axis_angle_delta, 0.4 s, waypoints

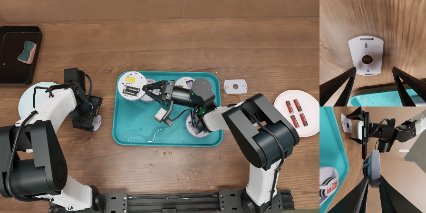R 355 78 146, 28 96 -2, -12 5 99, 23. L 302 285 23, 3 0 -100, 97 -24 3, 77. Camera 63 35 809, 33 0 -94, -3 -100 -1

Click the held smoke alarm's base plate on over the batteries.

right position: 0.0 0.0 0.0; gripper: 0.0
left position: -1.2 0.0 -0.9; rotation: -0.11 0.94 0.32 1.9; gripper: 7.8
